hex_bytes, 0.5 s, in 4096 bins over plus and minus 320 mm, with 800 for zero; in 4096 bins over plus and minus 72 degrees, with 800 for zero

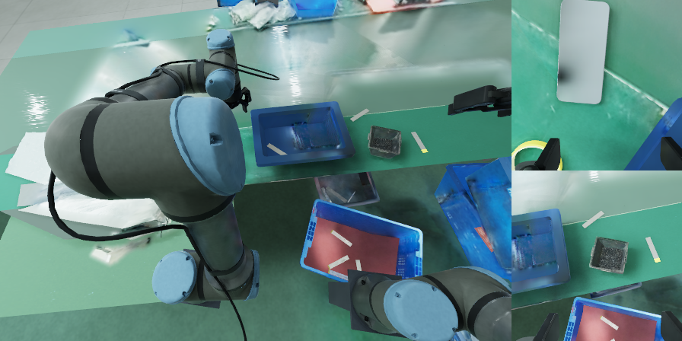R 420 360 303, 5 88 48, 99 1 -10, 88. L -123 664 583, 0 100 0, 79 0 62, 86. Camera 797, -6 89 45, 100 7 0

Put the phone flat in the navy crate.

8008008008008008000009827509ED7F97FD87705E
